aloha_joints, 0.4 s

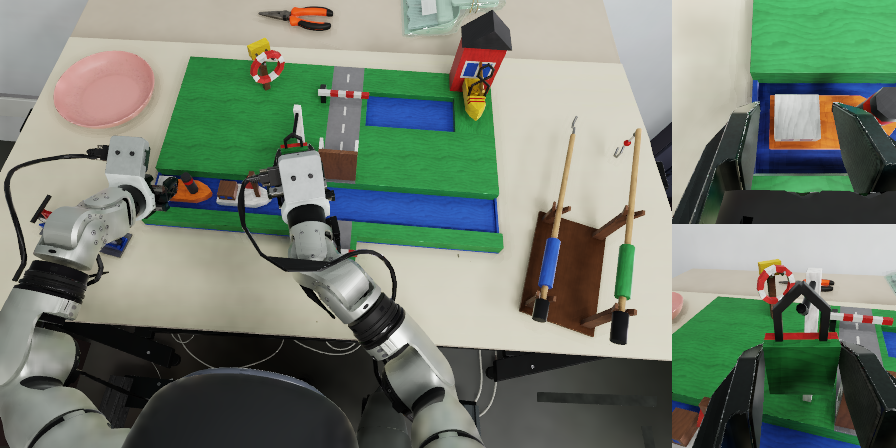R joints -52 -4 34 7 37 26 -40, 418 54 151, 96 28 -9, 28 -96 -2, 37. L joints -49 63 -28 22 -73 45 9, 406 283 55, 73 0 -68, 1 -100 1, 41. Camera 79 -37 660, 42 4 -91, 9 -100 0
[-0.847, 1.100, -0.492, 0.385, -1.267, 0.779, 0.157, 0.45, -0.908, -0.063, 0.593, 0.119, 0.644, 0.454, -0.697, 0.41]

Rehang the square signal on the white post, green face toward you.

[-0.840, 1.056, -0.524, 0.442, -1.216, 0.719, 0.119, 0.44, -0.965, -0.025, 0.579, 0.354, 0.604, 0.318, -0.602, 0.00]
